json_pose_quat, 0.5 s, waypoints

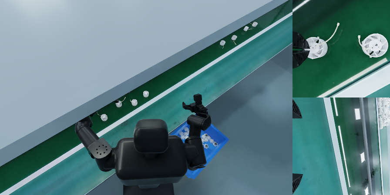R 479 -343 148, 80 20 -57, 27 -96 4, 94. L 545 242 65, 0 0 -100, -100 0 0, 2. Camera -186 39 1308, 52 -3 -85, -5 -100 1
{"right": {"position": [0.479, -0.343, 0.148], "rotation": [0.046, -0.876, -0.129, -0.463], "gripper": 0.094}, "left": {"position": [0.545, 0.242, 0.065], "rotation": [0.001, -0.708, 0.707, 0.000], "gripper": 0.002}}

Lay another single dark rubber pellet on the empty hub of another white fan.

{"left": {"position": [0.549, 0.239, 0.061], "rotation": [0.001, -0.708, 0.707, -0.003], "gripper": 0.000}}
